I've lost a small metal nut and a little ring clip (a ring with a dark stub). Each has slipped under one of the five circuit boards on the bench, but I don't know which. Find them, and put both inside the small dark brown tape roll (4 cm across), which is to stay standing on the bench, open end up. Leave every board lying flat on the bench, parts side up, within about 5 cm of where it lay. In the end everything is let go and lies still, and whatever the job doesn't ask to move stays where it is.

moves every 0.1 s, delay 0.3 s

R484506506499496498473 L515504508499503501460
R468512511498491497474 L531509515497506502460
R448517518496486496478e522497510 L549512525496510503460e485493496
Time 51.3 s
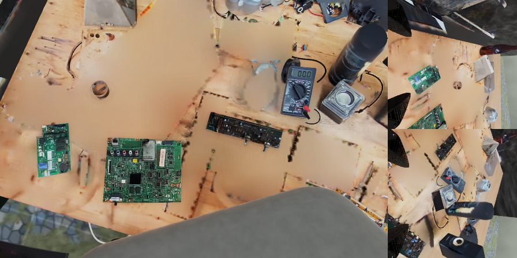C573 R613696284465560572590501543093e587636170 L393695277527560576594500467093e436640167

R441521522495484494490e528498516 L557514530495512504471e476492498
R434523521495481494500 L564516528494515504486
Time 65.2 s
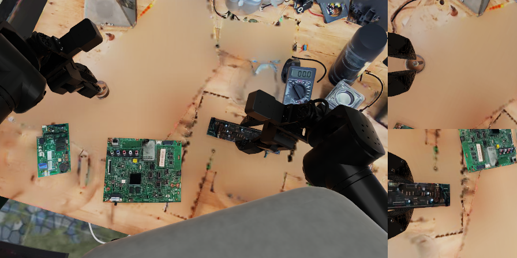C573 R529737315450586514528500596040e587650230 L443728344530594516547500412017e412624260

R500500501500500500520
R500500501500500500510
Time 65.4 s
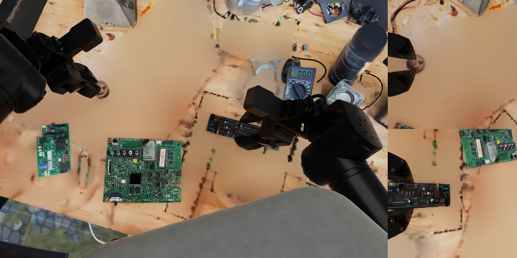C573 R529738317450586514528500596041e586650232 L443728344530594516547500412017e412624260

hold
hold
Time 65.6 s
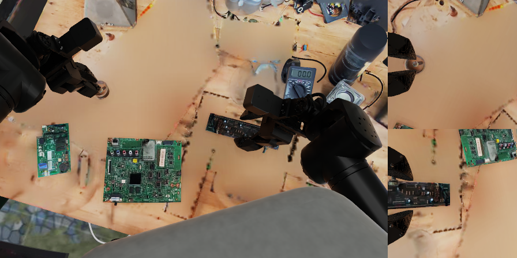C573 R529738318450586514528500596055e586650233 L443727344530594516547500412017e412624260

hold
hold
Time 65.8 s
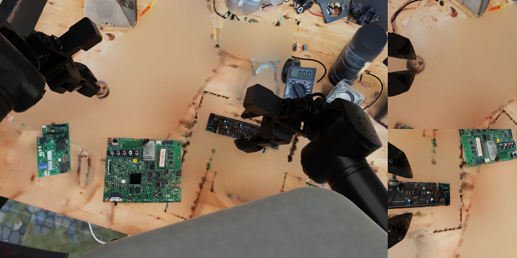C573 R529738318450586514528500596061e586650233 L443727344530594516547500412017e412624261

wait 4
R499485499 L501500485500503498483
R499471499 L502500470501505497483
R484472487501496501494 L500504448502508496490
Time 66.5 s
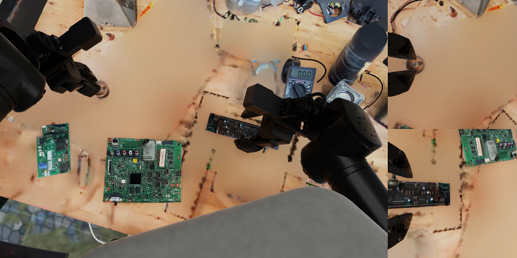C573 R529738318450586514528500596061e586650233 L443727344530594516547500412017e411624260

R470483474501492501494 L502504436502511494500
R456495459500489501495 L502505429501513493500
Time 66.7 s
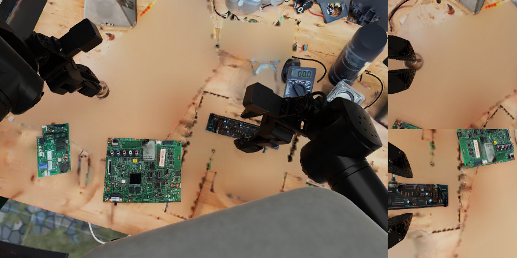C573 R528732317450586514527501596061e587650232 L444726340533593516544499410000e407623256

R451500455500488501500 L501504430502512493500
R452502455500488502500 L501504433502511494500e475490455
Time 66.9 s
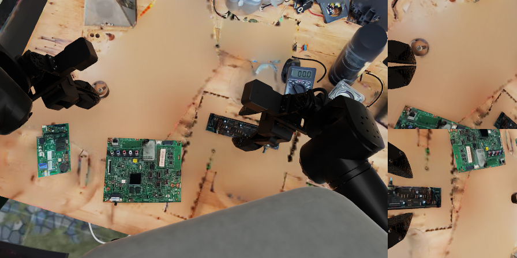C573 R523728313449585512523500597058e587651230 L445727328539591515536499407000e399622248

R455502458500488502500 L501505434501511495500e480490460
R467502469500492501500 L502503451501508496500
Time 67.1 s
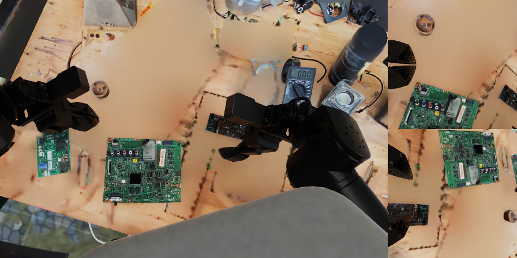C573 R513728305448585508515499599056e585652227 L445727315545588513528500404000e392620239

R476501478500494501500 L499503465500505497500
R490501489e501499503 L499501482
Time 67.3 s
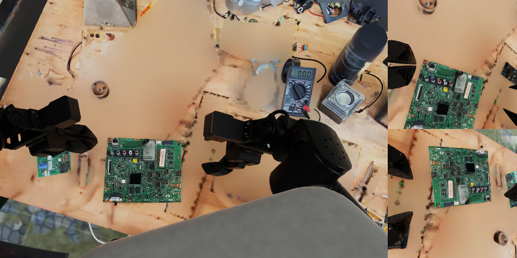C573 R504729297446584504506500600056e583652226 L445727302550586510520500402000e388618232

R497500496e504499505 L499502492
R502500501 L500501497
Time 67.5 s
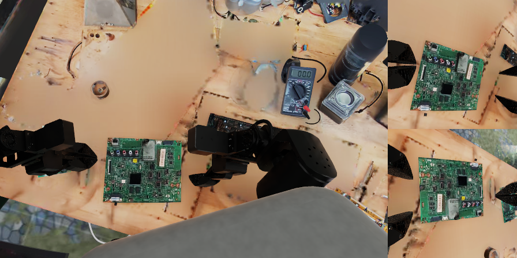C573 R499729294446584502503500600056e581653225 L445728297552585509517500401000e386617229

L500501498
L500501498
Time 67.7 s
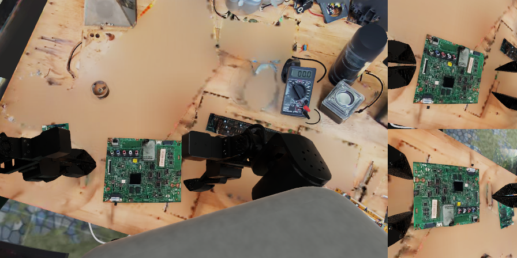C573 R497729292445584501501500600056e581653225 L445728294553585508516500401000e385616228

L500501498
L500501498
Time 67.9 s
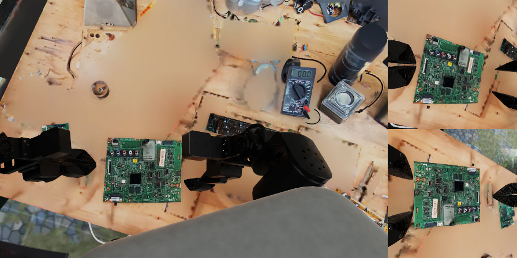C573 R497729292445584501501500600056e582653226 L445728294553585508516499401000e385616228

L500501498
hold
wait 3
